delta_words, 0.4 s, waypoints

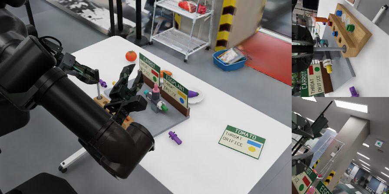R -31 634 933, 35 -24 91, 59 81 -1, 35. L -206 740 1007, 83 55 -4, 4 0 100, 18. Camera 890, 0 64 77, 100 -1 0

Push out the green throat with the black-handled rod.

R right 0 tipaway 0 open 1 L left 1 down 13 tipaway 0 close 18
